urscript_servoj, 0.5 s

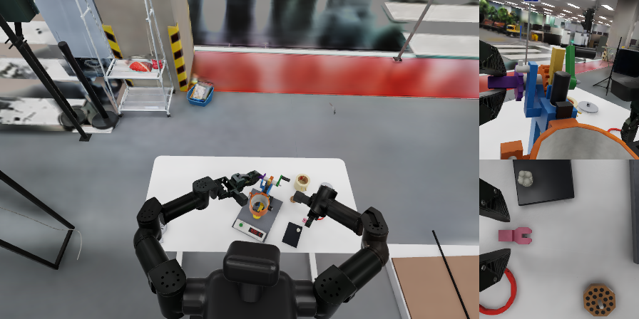R joints -82 -55 104 -94 -41 60 35, 433 -352 18, 0 0 -100, 87 -50 0, 38. L joints -71 36 -89 -86 -9 -3 -6, 595 -70 214, 51 -79 -34, -35 17 -92, 16. Camera -109 45 1399, 56 -1 -83, 2 -100 2
servoj([-1.4310, -0.9633, 1.8094, -1.6388, -0.7170, 1.0399, 0.6030]) # right
rq_move(156) # right
servoj([-1.2307, 0.6282, -1.5475, -1.5076, -0.1651, -0.0558, -0.1033]) # left
rq_move(213) # left

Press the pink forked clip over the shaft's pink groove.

servoj([-1.4201, -0.9542, 1.8133, -1.6242, -0.7137, 1.0314, 0.5971]) # right
rq_move(167) # right
servoj([-1.2303, 0.6231, -1.5474, -1.5040, -0.1650, -0.0635, -0.1003]) # left
rq_move(255) # left
